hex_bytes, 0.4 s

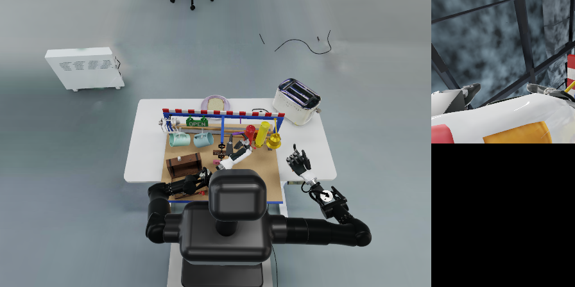R 397 980 553, -12 -84 53, -27 54 80, 60, tips -46 107 190, -50 190 198, -51 123 149, -71 125 142, -93 128 136. L 103 940 601, -11 -25 96, 97 -23 5, 40, tips -1 131 172, 4 194 184, 17 140 131, 32 150 122, 53 158 115. Camera 1299, 0 86 51, 100 0 0

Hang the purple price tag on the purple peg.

8008008008008008004ED8008008008008008008008008008008008008008008005B981C92B97951C722FFF800800800800800800800800800800800800800800800
